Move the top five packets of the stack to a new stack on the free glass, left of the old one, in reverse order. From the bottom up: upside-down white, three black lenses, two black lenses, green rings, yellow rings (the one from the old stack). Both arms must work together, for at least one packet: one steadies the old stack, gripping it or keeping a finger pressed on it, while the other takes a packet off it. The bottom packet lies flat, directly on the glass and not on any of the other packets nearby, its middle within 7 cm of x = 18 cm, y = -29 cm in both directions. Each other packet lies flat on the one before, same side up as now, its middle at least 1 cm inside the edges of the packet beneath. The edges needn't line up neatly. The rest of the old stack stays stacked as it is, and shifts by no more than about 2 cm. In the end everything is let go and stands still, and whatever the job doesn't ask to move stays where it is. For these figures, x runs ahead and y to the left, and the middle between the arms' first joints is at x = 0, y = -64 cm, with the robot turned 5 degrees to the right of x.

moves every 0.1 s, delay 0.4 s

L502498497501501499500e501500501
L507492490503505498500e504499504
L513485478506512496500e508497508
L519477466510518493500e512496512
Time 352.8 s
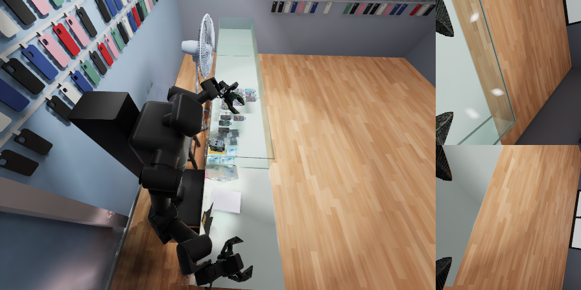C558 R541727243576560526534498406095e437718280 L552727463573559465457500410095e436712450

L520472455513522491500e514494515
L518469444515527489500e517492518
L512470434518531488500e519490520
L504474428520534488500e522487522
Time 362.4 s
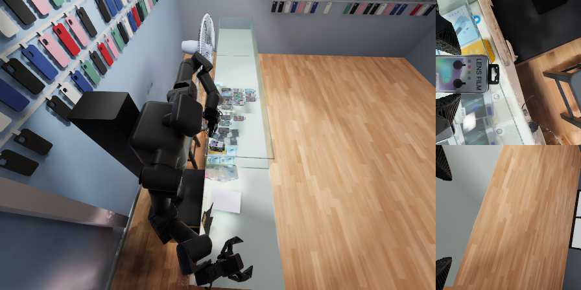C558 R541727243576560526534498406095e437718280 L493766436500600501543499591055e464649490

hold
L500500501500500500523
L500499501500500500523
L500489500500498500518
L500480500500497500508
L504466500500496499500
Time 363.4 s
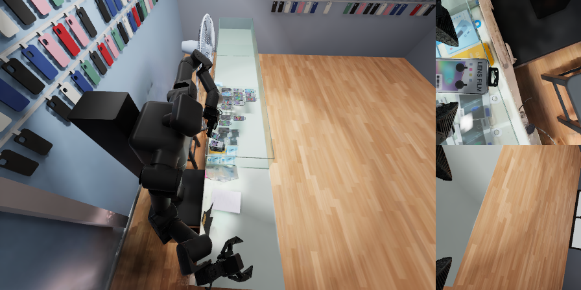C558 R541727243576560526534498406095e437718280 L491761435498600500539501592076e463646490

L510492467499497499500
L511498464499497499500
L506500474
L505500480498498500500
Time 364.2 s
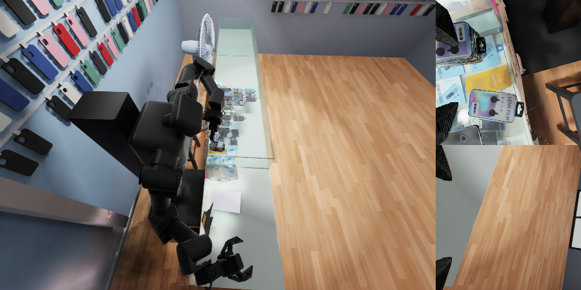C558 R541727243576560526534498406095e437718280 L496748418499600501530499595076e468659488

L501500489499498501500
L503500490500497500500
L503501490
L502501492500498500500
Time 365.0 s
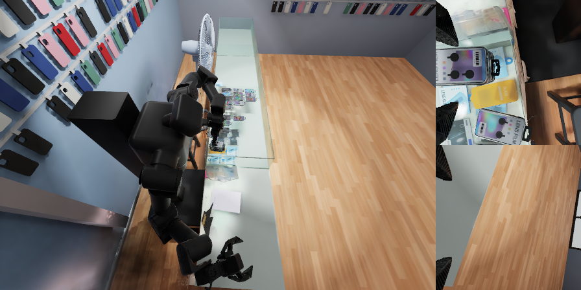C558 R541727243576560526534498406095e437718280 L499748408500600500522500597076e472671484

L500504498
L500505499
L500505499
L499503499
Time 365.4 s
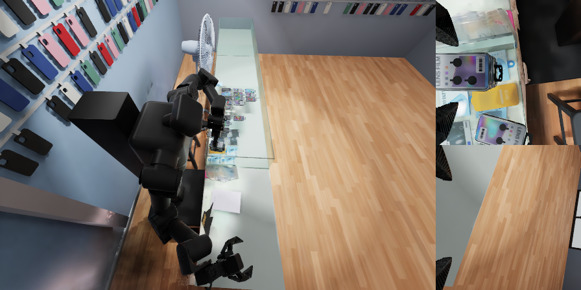C558 R541727243576560526534498406095e437718280 L500749406500600500519500598076e472674483

hold
hold
hold
L499500499500501500472
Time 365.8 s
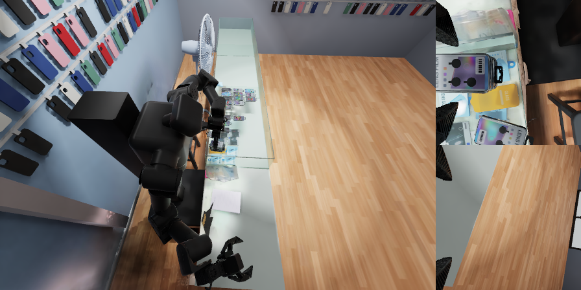C558 R541727243576560526534498406095e437718280 L500751405500600500519500598076e473675482

L499500498500501500472
L499499498500500500477
L500499499500500500490
L500500500500500500494
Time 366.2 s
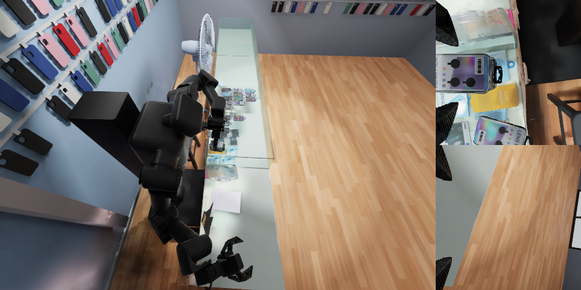C558 R541727243576560526534498406095e437718280 L500751405500600500519500598074e473675482

L500500500500500500494
L500496501500500500494
L500493501500500500504
L502487502
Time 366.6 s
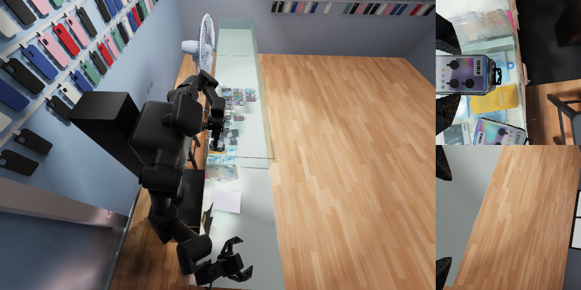C558 R541727243576560526534498406095e437718280 L499751405500600500519500598055e473676482

L503484503
L504489503
L504496502
L502499501
L502499501
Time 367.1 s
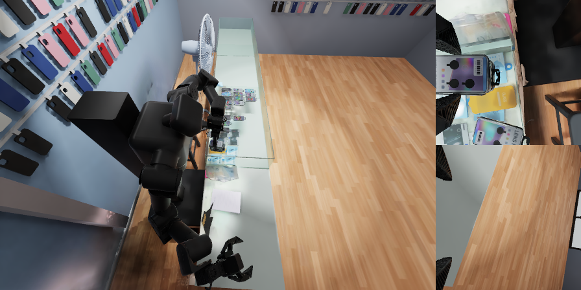C558 R541727243576560526534498406095e437718280 L498748405499600500519501598055e473675483

L502499501
L502499501
L502499501
L502499501
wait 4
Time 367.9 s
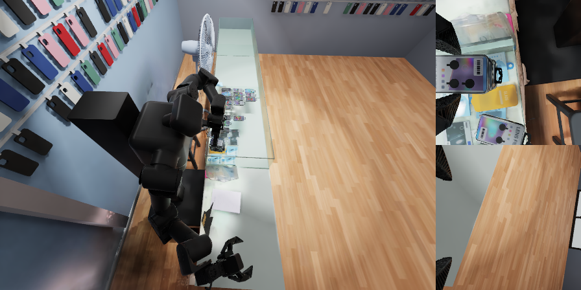C558 R541727243576560526534498406095e437718280 L499746405499600500519500598055e473673483

L498500510500502500500
L496500520500504500500
L493500531501504499500
L491500535501504500500
L492500530501503500500
L493501531501502500500
L490501534501503501500
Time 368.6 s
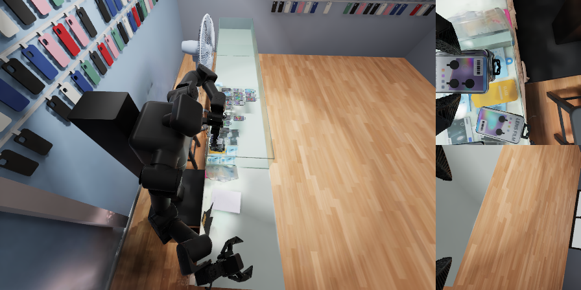C558 R541727243576560526534498406095e437718280 L498746412500600499523501597055e470663486

L491501531501503501500
L492508527501503501500
L492514527501504500500
L492517520501504501500
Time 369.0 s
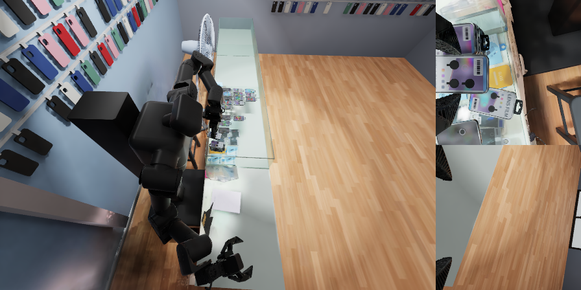C558 R541727243576560526534498406095e437718280 L496746422501600499527501596055e465648489

L493517512500504502500
L495519504499504501500
L495519503500504501500
L495512499
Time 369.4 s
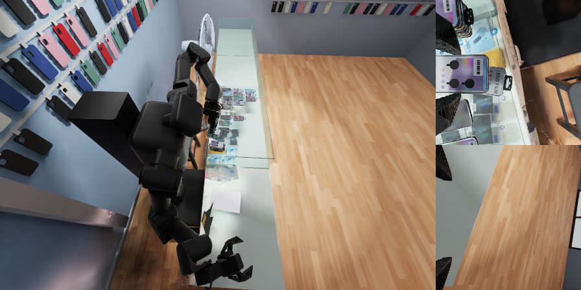C558 R541727243576560526534498406095e437718280 L494749433501600500532499595055e461637489

L496511498499502501500
L497512499499503501500
L495510498500503502500
L496509498500503501500
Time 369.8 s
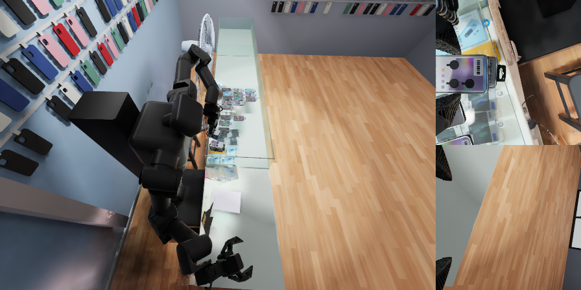C558 R541727243576560526534498406095e437718280 L494756436501600501537499593055e461640489

L498508498
L497508499499502501500
L497506498
L496506499
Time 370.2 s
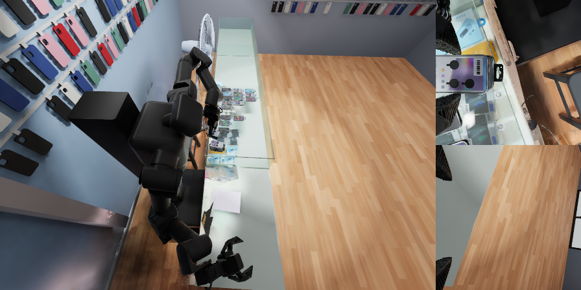C558 R541727243576560526534498406095e437718280 L493760436501600501540499591055e462643490

L497506499
L497507499
L497506498
L496504498
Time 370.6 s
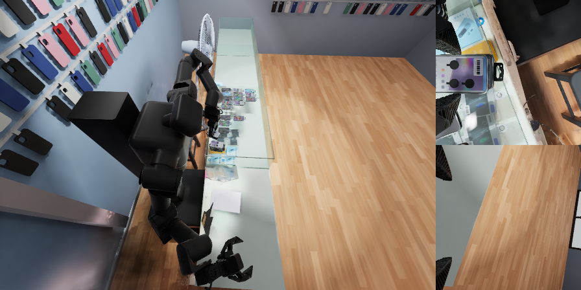C558 R541727243576560526534498406095e437718280 L494762436501600500542499591055e463645490

L497502498
L498502499
L498502499
L498501499
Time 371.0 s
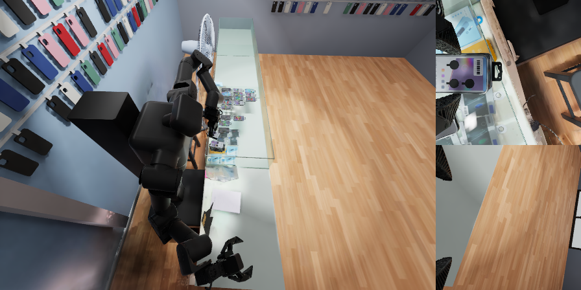C558 R541727243576560526534498406095e437718280 L493764436501600500542499591055e463647490

L497501498
L497501498
L497501498
L497501498
L497501498
L498501499
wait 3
L500499499500500500523
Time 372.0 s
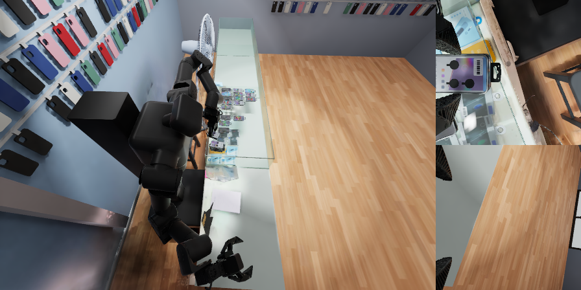C558 R541727243576560526534498406095e437718280 L493764436500600500542500591055e463647490

L500499500500500500523
L500491500500499500518
L501483500500497500508
L505471498501496499500
L506464495501496498500
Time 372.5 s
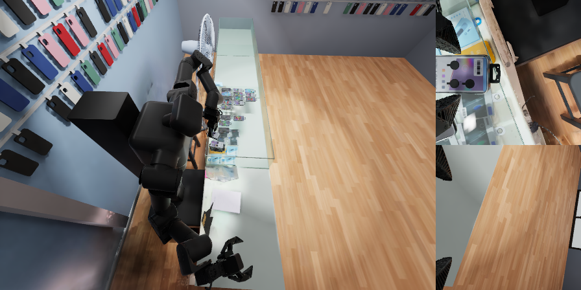C558 R541727243576560526534498406095e437718280 L493764436500600500542500591063e463646490

L510473482501497498500
L512485472501497499500
L510493469
L509497471499497499500
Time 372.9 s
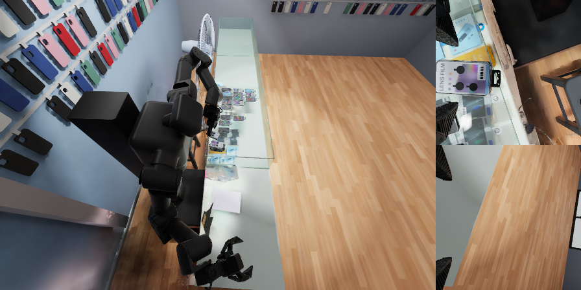C558 R541727243576560526534498406095e437718280 L492754434499600500537501593076e463644490

L509500469499496499500
L507500471499496500500
L506500477499496500500
L506500480499496499500
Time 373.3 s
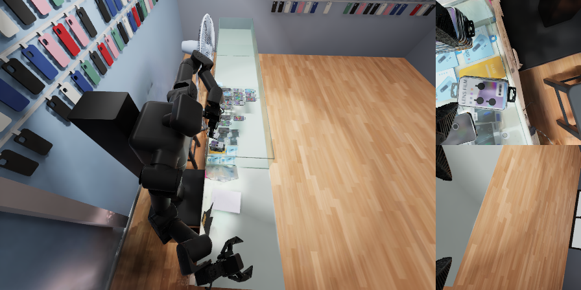C558 R541727243576560526534498406095e437718280 L495750425500600501534499594076e465650489

L504500481500496500500
L502500488
L503500489499498500500
L504501491500497499500
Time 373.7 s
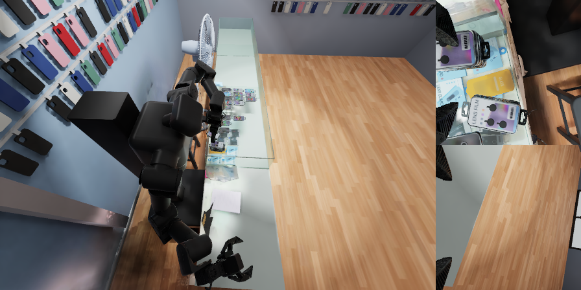C558 R541727243576560526534498406095e437718280 L498750415500600500528500596076e469663487

L503501492
L502501493500498500500
L502502494500497500500
L501502494
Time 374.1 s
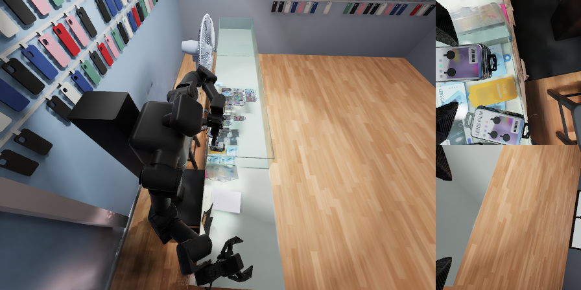C558 R541727243576560526534498406095e437718280 L499750410500600500524500597076e471670485

L501502496500498500500
L501503497
L501505499
L501505499
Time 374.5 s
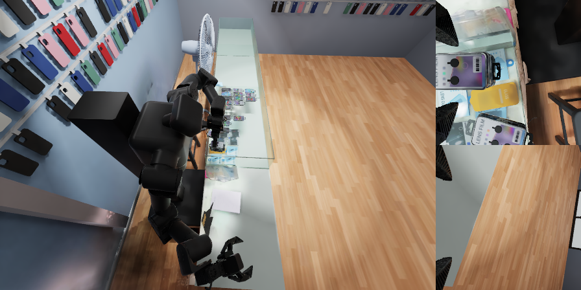C558 R541727243576560526534498406095e437718280 L499751406500600500521500598076e472674483

L500505499
L500503500
hold
hold
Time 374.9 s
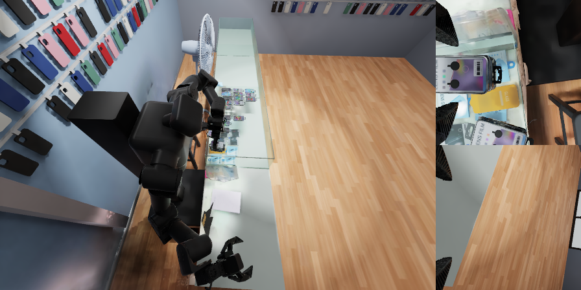C558 R541727243576560526534498406095e437718280 L500752405500600500519500598076e472676482

hold
L501500501501500500472
L502500502501500500472
L502500501500500500477
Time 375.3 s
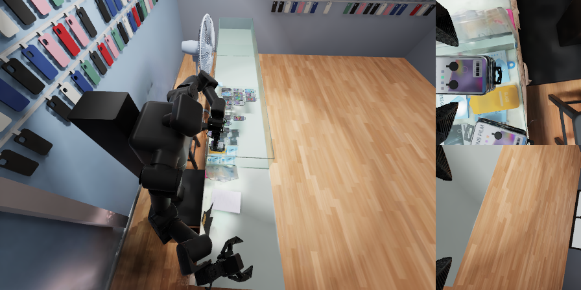C558 R541727243576560526534498406095e437718280 L500753405500600500519500598076e472676482

L501499500500500500490
L501499500500500500494
L501499501500500500494
L501496501500500500494
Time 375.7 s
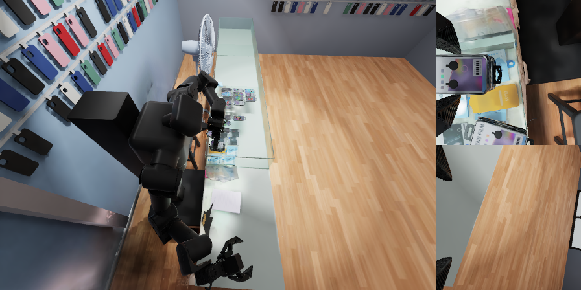C558 R541727243576560526534498406095e437718280 L500753405500600501519499598056e472677482

L502493500500500500504
L503487502
L503484503
L504489503
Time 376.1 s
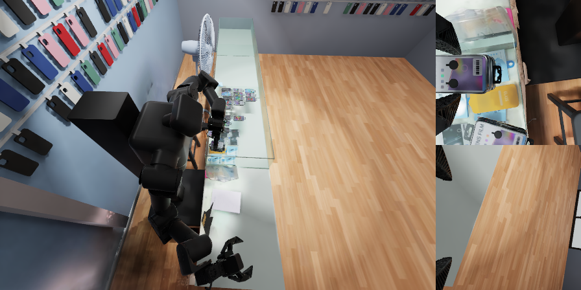C558 R541727243576560526534498406095e437718280 L500753405499600500519500598055e472677482

L504496502
L502499501
L502499501
L502499501
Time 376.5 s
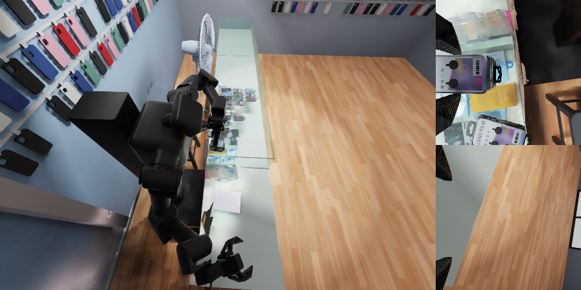C558 R541727243576560526534498406095e437718280 L499749406499600500520500598055e473675483

L502499501
L502499501
L502499501
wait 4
L496500512500502500500
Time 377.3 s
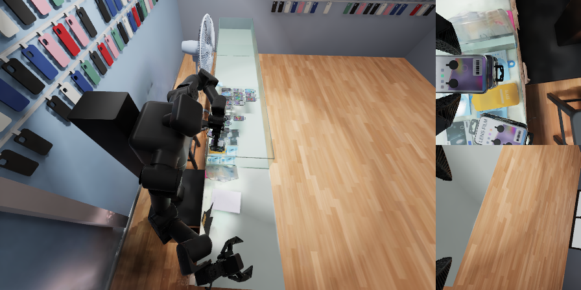C558 R541727243576560526534498406095e437718280 L500748406500600500519500598055e472673483

L493500524500504500500
L491500534501504500500
L490500537501504500500
L490500538501504500500
L489502538501504500500
L489504538501504501500
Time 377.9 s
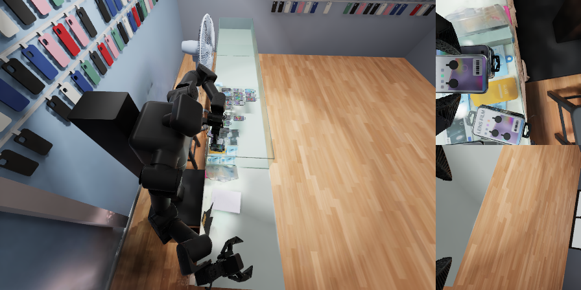C558 R541727243576560526534498406095e437718280 L499748412500600500523501597055e470665486

L490504526501503502500
L493506518501503501500
L494509513500504500500
L494513513501504501500
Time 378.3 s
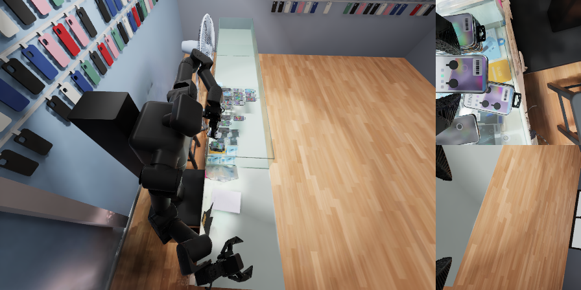C558 R541727243576560526534498406095e437718280 L496748426501600499528501596055e464645489

L494516511501505501500
L495517505500505501500
L494515503499504502500
L495510500499503502500
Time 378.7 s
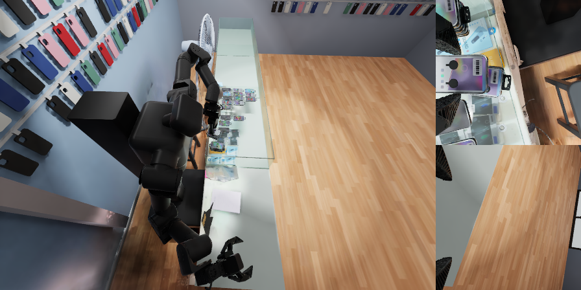C558 R541727243576560526534498406095e437718280 L494752434501600501534499594055e461638489

L496508500500502501500
L497509499500503500500
L497509500
L496506499499502502500
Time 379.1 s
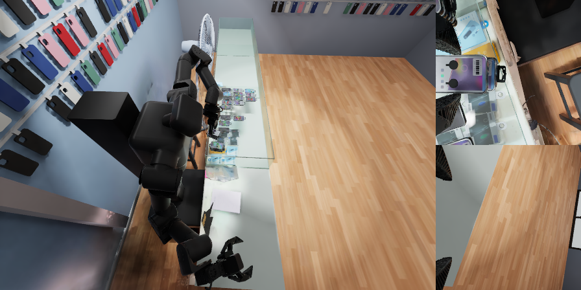C558 R541727243576560526534498406095e437718280 L493757436500600500539499592055e462641489

L496506499
L498506499
L498506499
L497506499
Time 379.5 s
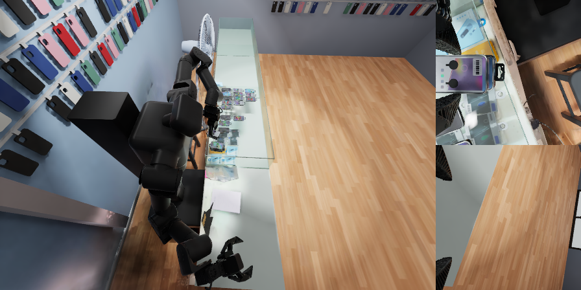C558 R541727243576560526534498406095e437718280 L493759436501600501542499591055e463643490

L497504499
L497503499
L497502499
L497501499
